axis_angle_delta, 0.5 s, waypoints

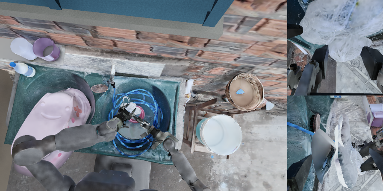R 449 -94 126, 53 84 -8, -7 14 99, 88. L 511 -72 167, 54 -33 -77, 52 85 0, 45. Camera 418 -153 1349, 14 1 -99, 12 -99 0

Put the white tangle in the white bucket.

right position: 1.4 2.1 0.0; rotation: 0.25 -0.42 0.87 0.2; gripper: 8.8
left position: 0.0 0.0 0.0; rotation: -0.56 0.79 0.24 0.1; gripper: 0.0
